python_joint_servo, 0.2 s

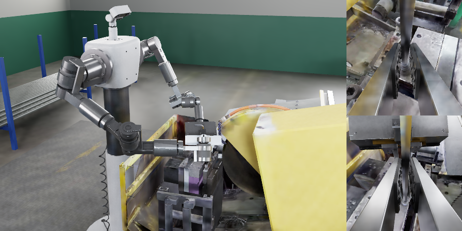R joints 159 -75 -152 -42 125 83 -90, 516 -61 126, -25 87 -42, 96 29 2, 8. L joints -115 -85 157 -96 -22 50 -3, 510 -38 48, 31 -71 -63, -92 -39 -1, 9. Camera 958 -1669 868, -33 88 -34, 94 35 0
right.servo_j([2.767, -1.315, -2.655, -0.726, 2.185, 1.455, -1.575])
right.gripper.move(0.008)
left.servo_j([-2.005, -1.487, 2.744, -1.677, -0.381, 0.877, -0.059])
left.gripper.move(0.009)

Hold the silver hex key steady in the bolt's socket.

right.servo_j([2.765, -1.314, -2.651, -0.728, 2.187, 1.457, -1.574])
right.gripper.move(0.000)
left.servo_j([-2.005, -1.487, 2.745, -1.677, -0.381, 0.877, -0.062])
left.gripper.move(0.026)
